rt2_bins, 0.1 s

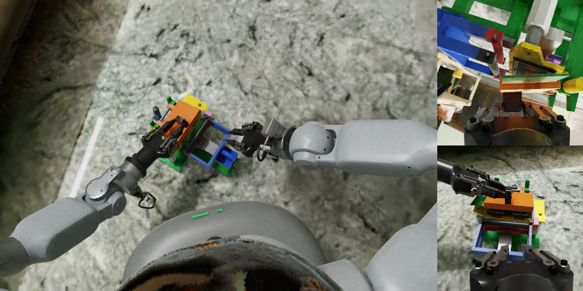R 388 -87 214, 39 54 -75, 81 -59 0, 22. L 460 36 202, 63 -74 -24, 66 67 -35, 31. Camera 115 -5 1261, 24 -5 -97, -20 -98 0

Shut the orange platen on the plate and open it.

0 128 128 128 128 128 128 196 127 127 125 134 122 128 192
